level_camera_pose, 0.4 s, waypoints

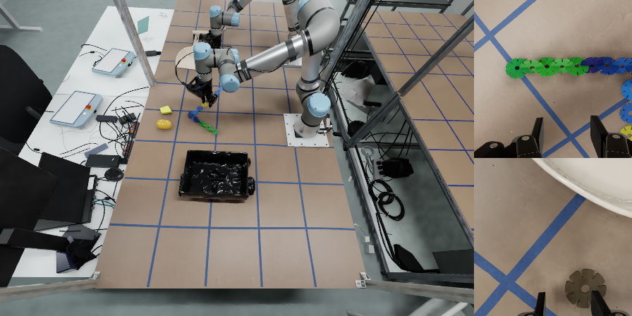R -106 990 1427, 0 100 0, -65 0 76, 43. L -126 843 799, 0 100 0, -81 0 58, 44. Camera 1018, 4 88 48, 100 -5 0
R474747607500600500435500576043 L468711450500600500419500558044

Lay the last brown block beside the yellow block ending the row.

R470748610500600500437500577043
